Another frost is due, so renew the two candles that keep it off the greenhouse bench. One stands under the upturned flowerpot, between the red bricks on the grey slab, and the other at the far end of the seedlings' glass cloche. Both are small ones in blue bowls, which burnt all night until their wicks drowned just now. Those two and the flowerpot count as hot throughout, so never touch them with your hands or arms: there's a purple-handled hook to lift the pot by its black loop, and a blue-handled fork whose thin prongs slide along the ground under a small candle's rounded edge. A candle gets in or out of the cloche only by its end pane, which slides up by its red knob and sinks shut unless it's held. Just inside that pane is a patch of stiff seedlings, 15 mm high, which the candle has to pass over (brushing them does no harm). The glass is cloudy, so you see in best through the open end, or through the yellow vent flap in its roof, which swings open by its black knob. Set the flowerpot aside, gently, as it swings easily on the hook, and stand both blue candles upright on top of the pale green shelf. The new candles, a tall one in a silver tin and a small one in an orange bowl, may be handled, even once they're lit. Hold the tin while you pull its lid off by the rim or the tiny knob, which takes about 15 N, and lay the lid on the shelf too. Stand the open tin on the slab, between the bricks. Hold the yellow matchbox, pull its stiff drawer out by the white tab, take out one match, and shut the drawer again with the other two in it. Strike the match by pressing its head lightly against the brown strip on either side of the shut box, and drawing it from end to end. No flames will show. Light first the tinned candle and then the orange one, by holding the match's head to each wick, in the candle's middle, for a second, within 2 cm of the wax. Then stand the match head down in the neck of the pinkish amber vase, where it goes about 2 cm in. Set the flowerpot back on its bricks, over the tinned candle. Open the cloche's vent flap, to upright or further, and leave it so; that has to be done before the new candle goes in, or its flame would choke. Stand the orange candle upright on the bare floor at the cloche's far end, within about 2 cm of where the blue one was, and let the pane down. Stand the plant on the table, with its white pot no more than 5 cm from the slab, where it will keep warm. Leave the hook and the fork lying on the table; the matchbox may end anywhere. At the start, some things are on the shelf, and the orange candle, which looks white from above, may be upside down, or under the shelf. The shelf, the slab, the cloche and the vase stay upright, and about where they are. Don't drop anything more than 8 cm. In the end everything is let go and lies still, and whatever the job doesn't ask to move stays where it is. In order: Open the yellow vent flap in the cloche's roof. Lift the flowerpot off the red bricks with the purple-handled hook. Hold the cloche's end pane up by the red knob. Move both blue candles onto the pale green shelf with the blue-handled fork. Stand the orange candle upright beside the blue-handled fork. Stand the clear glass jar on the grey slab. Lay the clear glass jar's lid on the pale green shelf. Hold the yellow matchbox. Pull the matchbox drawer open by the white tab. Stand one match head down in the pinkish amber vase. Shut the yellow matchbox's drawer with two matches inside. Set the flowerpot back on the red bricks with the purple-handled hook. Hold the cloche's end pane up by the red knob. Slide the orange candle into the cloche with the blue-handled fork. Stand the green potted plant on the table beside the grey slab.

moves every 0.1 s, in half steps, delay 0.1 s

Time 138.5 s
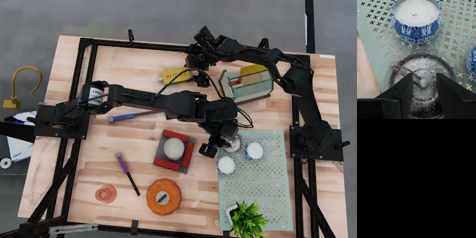C576 R507750359440579490518501402058 L543712279563569465451501413024

R500500500500500500489
R501500502500500500489
hold
R500488500 L494492502
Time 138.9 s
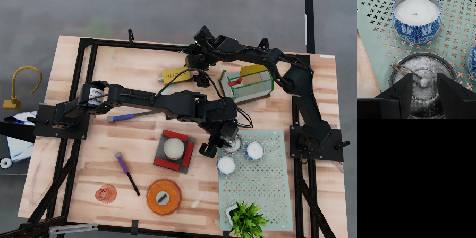C576 R507750359439579490518502402058 L543712280563569465451501413024

R500476500 L488484507
R500472500 L485480510
R501474494 L483482511
R502476490500498500490 L482482510
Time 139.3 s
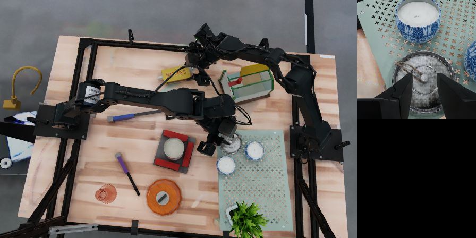C576 R507746359439579490518502402058 L541708281563569466452501413024

R504476489500496500490 L480482511
R505478488 L479480509
R504476486 L480478511
R504482492500498500490 L487486506
